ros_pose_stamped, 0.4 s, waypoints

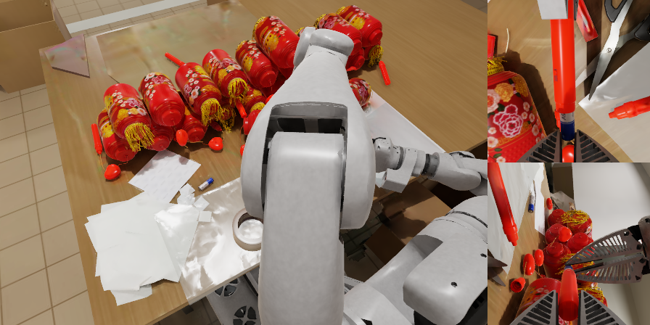R 345 -189 116, 77 64 -5, 8 -2 100, 20. L 439 -102 122, 26 -6 -96, -62 75 -21, 12. Camera 55 287 749, 48 -33 -81, -56 -83 0
right_pose: {position: {x: 0.3453, y: -0.1886, z: 0.1165}, orientation: {x: 0.330, y: 0.644, z: 0.633, w: 0.274}}
right_gripper: {position: 0.0198}
left_pose: {position: {x: 0.4386, y: -0.1017, z: 0.1220}, orientation: {x: -0.343, y: 0.930, z: -0.071, w: 0.112}}
left_gripper: {position: 0.0120}

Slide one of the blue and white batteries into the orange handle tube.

right_pose: {position: {x: 0.3451, y: -0.1883, z: 0.1165}, orientation: {x: 0.330, y: 0.645, z: 0.633, w: 0.273}}
right_gripper: {position: 0.0000}
left_pose: {position: {x: 0.4271, y: -0.1118, z: 0.1232}, orientation: {x: -0.339, y: 0.932, z: -0.072, w: 0.111}}
left_gripper: {position: 0.0000}
